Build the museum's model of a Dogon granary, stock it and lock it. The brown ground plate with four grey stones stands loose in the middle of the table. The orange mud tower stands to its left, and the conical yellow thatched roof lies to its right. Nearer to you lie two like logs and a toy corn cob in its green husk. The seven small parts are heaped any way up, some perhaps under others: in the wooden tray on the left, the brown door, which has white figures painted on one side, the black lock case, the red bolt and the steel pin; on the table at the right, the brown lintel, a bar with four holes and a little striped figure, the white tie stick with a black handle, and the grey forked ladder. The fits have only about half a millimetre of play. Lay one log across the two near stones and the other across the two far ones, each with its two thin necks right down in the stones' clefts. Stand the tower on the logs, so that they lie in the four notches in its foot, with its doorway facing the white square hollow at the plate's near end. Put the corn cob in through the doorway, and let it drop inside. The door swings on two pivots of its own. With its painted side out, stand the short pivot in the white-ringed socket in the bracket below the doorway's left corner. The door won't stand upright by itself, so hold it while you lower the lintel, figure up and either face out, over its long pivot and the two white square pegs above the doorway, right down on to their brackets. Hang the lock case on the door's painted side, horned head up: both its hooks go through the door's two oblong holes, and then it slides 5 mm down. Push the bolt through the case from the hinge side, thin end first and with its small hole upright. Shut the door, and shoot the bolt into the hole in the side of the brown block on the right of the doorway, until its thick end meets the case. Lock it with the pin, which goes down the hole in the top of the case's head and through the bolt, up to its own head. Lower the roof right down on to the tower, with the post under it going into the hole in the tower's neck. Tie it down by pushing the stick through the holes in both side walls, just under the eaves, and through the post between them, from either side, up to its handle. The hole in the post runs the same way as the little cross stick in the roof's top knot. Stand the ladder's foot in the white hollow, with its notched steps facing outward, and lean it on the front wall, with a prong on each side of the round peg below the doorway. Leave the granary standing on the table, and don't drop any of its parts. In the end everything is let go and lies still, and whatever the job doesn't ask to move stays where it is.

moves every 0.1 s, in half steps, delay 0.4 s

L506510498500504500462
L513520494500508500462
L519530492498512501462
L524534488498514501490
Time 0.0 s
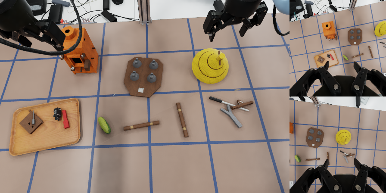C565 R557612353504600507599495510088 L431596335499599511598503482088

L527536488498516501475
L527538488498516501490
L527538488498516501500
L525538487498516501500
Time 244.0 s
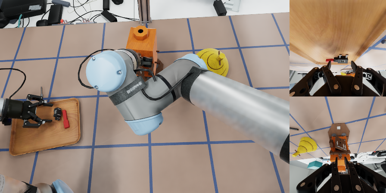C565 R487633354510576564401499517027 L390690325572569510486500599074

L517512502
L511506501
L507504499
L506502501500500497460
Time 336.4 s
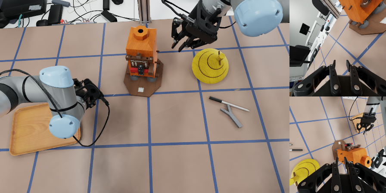C565 R522631362456590500414458529025 L428673350486565575556567452042

L452506496482478484500
L451504497482478484500
L451504497482476484500
L451504497484476484500
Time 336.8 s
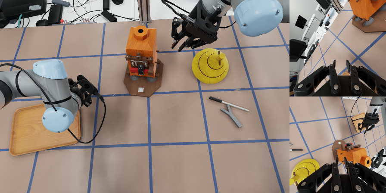C565 R522631362456590500414458529025 L423673350484570570563561453042

L451504497484476484500
L451504497484476484500
L451504497483476483500
L453504497484476484500
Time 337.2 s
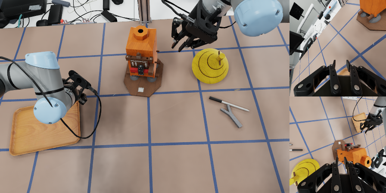C565 R522631362456590500414458529025 L417674349483576563571553455042

L452504499484476484500
L452504499483476486500
L452504499483474486500
L453504500483476486500
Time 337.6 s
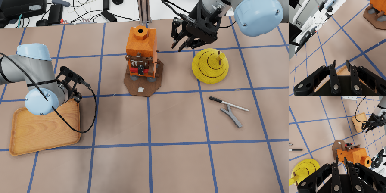C565 R522631362456590500414458529025 L411674349482581556579546459042

L453504500484474484500
L453504500484474484500
L453504500484474484500
L453504500486474486500
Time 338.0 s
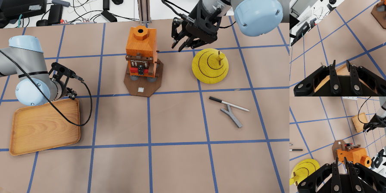C565 R522631362456590500414458529025 L405675349482586548585538464042

L453504500486474486500
L453506500486474486500
L452506501486474486500
L452506501486474486500
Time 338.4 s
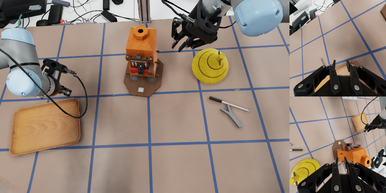C565 R522631362456590500414458529025 L400675349483590540591530471042

L452506501484474487500
L452508501484474487500
L452508501484474487500
L452508501486474486500
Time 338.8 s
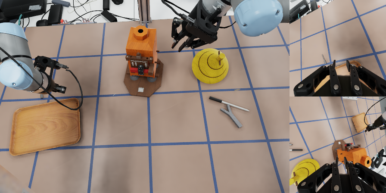C565 R522631362456590500414458529025 L394676349484593533595523480042

L463506500488480489500
L463508500488480489500
L462508501488480489500
L459510501488478489500
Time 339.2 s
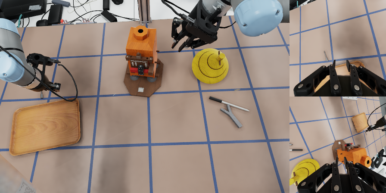C565 R522631362456590500414458529025 L388677349486596525598517489042

L454510502488476489500
L464508501489480491500
L464510501489480491500
L466510500489482491500
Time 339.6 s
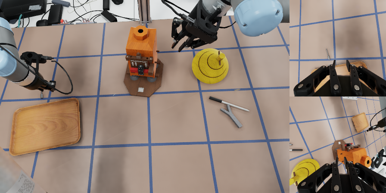C565 R522631362456590500414458529025 L384678349489598519599512497042

L466510500491482492500
L466510500491482492500
L467510501491482492500
L470510502492484494500
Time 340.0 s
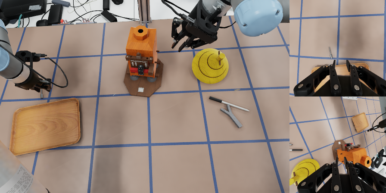C565 R522631362456590500414458529025 L379679349491599514600508505042

L476508502492486494500
L479508500493488495500
L482508500493490495500
L482506500495490497500
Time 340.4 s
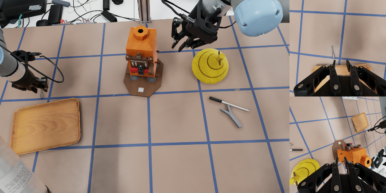C565 R522631362456590500414458529025 L375680349494599509599505512042

L482506500495490497500
L483506498496490495500
L484506500496492495500
L486506499496492495500
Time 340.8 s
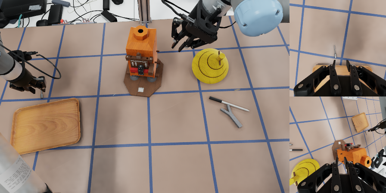C565 R522631362456590500414458529025 L372681349496600506599503517042

L487506500497494497500
L490504501496494498500
L490504501496494498500
L492504499496494498500
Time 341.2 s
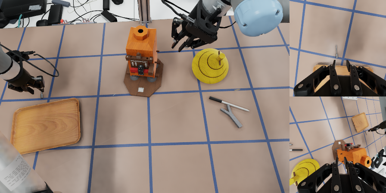C565 R522631362456590500414458529025 L370682349497600504598502521042

L492504499
L492504499
L492504499499496498500
L492502499
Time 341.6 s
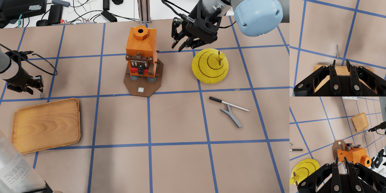C565 R522631362456590500414458529025 L369683349498600502597501523042

L490502501499496498500
L492502499497496497500
L492504499497494497500
L492504499497494497500
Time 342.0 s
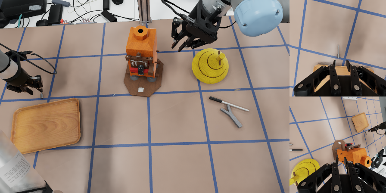C565 R522631362456590500414458529025 L368683349499600501597501524042

L493504501
L494502499
hold
hold
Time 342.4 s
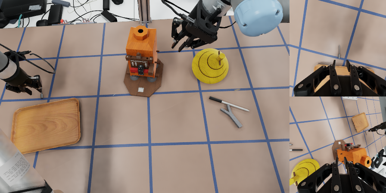C565 R522631362456590500414458529025 L367683349499600501597500526042

hold
hold
hold
hold
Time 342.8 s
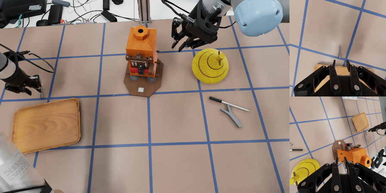C565 R522631362456590500414458529025 L366684349500600500596500528042

L498500501
L501500502
L501500502
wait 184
L499512498500500500484
L497524497500500500484
L499536496500500500484
L498546494
L498546494500500500495
L499548496
L499548496
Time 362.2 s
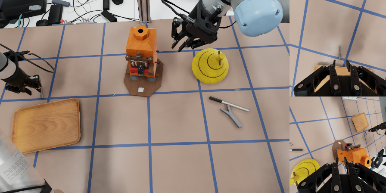C565 R522631362456590500414458529025 L366684349500600500596500528037

L500550497
L500542497
L500540497
L500538497
